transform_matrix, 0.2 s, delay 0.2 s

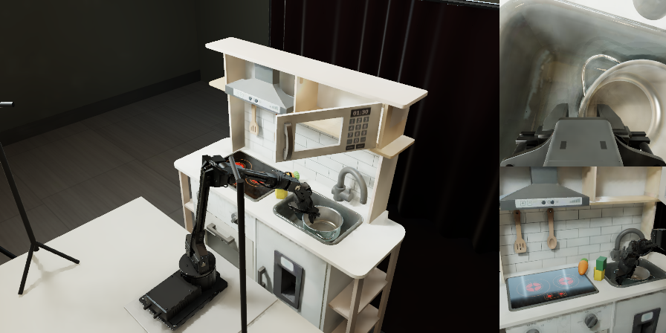R 353 -115 34, 38 -7 -92, 15 -98 13, 29. Camera -537 -680 870, 63 57 -53, 66 -75 -1
matrix: 0.914 0.146 0.380 0.353 0.184 -0.981 -0.066 -0.115 0.363 0.130 -0.923 0.034; gripper: 0.029

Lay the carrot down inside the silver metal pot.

matrix: 0.920 0.140 0.365 0.350 0.174 -0.983 -0.059 -0.112 0.351 0.118 -0.929 0.090; gripper: 0.030
